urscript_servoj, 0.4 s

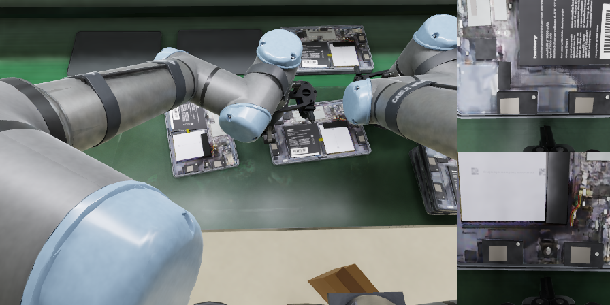R joints -84 -105 -121 -44 90 -91, 489 -390 21, 0 0 -100, 99 11 0, 0. L joints -119 -118 -102 -50 90 54, 458 -103 23, 0 0 -100, -99 -12 0, 0. Camera 80 -4 747, 41 -2 -91, -2 -100 1
servoj([-1.4734, -1.8336, -2.1190, -0.7635, 1.5711, -1.5909]) # right
rq_move(255) # right
servoj([-2.0778, -2.0510, -1.7837, -0.8787, 1.5722, 0.9425]) # left
rq_move(255) # left

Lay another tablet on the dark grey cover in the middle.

servoj([-1.4664, -1.8402, -2.1266, -0.7499, 1.5711, -1.5810]) # right
servoj([-2.0841, -2.0677, -1.7773, -0.8729, 1.5719, 0.9361]) # left
rq_move(254) # left
